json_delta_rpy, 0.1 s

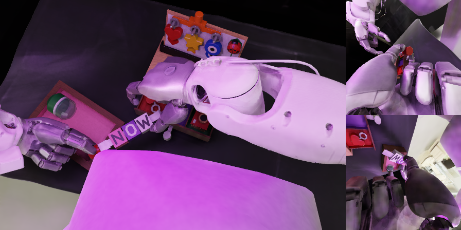R 334 108 208, -24 24 -94, -70 -71 0, 54, tips -55 -63 201, -51 -128 200, -26 -77 97, -6 -78 92, 12 -86 82. L 239 206 169, -21 -98 -1, 2 1 -100, 18, tips -45 83 193, -43 113 194, -27 81 95, -5 83 90, 13 89 80. Camera 174 24 794, 27 6 -96, 21 -98 0

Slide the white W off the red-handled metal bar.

{"right": {"grip": 0.59}, "left": {"position": {"x": -0.4, "y": -0.2, "z": 0.3}, "grip": 0.00}}
